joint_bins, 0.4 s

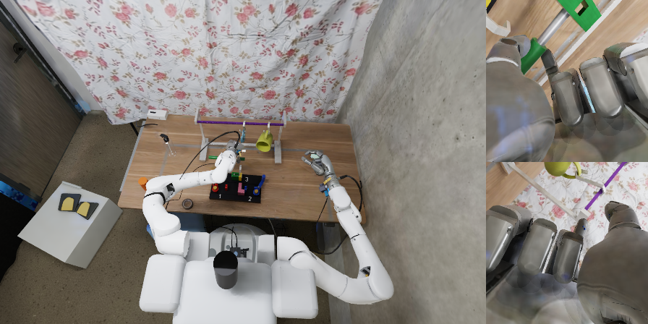R joints -116 -60 45 -126 50 -2 -1, 488 -316 348, 42 86 -29, -82 49 30, 28, tips -62 -142 236, -58 -178 236, -29 -143 139, -8 -144 135, 11 -149 126. L joints -2 36 80 -117 56 53 -59, 561 22 178, 2 20 -98, 100 4 3, 15, tips -61 155 218, -61 181 220, -33 154 124, -12 156 120, 8 162 113. Camera -193 -43 1420, 51 2 -86, 5 -100 0

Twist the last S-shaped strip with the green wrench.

128 128 128 128 128 128 128 81 128 128 128 128 128 128 128 128 128 128 128 128 128 128 128 138 155 116 120 112 113 149 0 128 128 128 128 128 128 128 128 128 128 128 128 128 128 128
